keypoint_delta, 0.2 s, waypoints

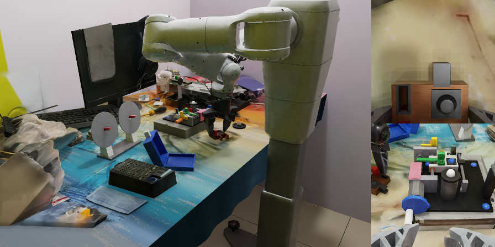R 147 353 1422, -52 56 -64, -77 1 63, 26. L 122 497 1173, -6 99 12, 89 -1 45, 52. Camera 522, 0 36 93, 100 1 0

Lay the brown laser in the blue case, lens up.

R500500500503500497496500503 L495476494464501481537500519
